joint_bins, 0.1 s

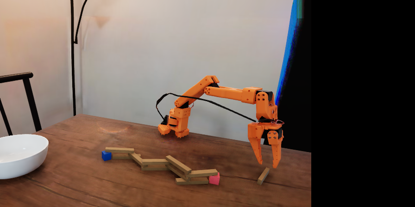R joints -59 46 -48 79 5, 161 258 52, 12 16 -98, -49 -85 -20, 23. Camera 635 88 275, -94 -23 -24, -26 96 8

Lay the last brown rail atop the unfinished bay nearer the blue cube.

126 128 134 122 128 52
